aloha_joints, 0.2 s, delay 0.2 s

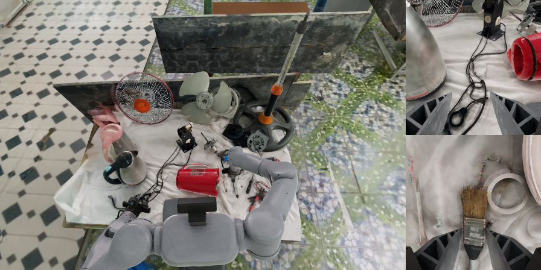R joints -26 -55 -18 -68 126 44 -34, 403 -201 15, -4 -1 -100, 15 -99 0, 24. L joints 160 -45 -107 -121 -36 -1 -1, 259 298 154, 80 -21 -56, -27 -96 -2, 43. Camera -96 -20 1329, 52 -1 -85, -4 -100 -2
[2.792, -0.777, -1.867, -2.118, -0.633, -0.024, -0.015, 0.55, -0.460, -0.956, -0.314, -1.189, 2.204, 0.763, -0.601, 0.31]

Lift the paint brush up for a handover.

[2.792, -0.777, -1.867, -2.118, -0.633, -0.024, -0.015, 0.54, -0.450, -0.942, -0.312, -1.217, 2.216, 0.764, -0.620, 0.00]
